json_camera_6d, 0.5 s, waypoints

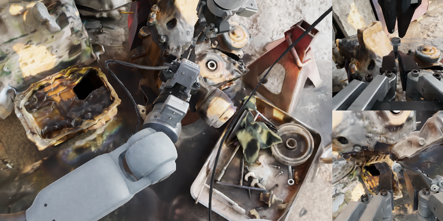R 71 -163 802, -26 32 91, 31 92 -24, 17. L 59 -145 831, 29 -79 54, 90 41 11, 6. Camera 1195, 0 -40 -92
{"right": {"position": [0.071, -0.163, 0.802], "rotation": [0.914, -0.219, 0.340, 0.309, 0.921, -0.237], "gripper": 0.017}, "left": {"position": [0.059, -0.145, 0.831], "rotation": [0.308, -0.458, -0.834, 0.905, 0.412, 0.108], "gripper": 0.006}}

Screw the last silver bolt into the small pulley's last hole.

{"right": {"position": [0.068, -0.160, 0.813], "rotation": [0.915, -0.219, 0.339, 0.308, 0.921, -0.239], "gripper": 0.017}, "left": {"position": [0.059, -0.145, 0.831], "rotation": [0.308, -0.458, -0.834, 0.904, 0.413, 0.108], "gripper": 0.000}}
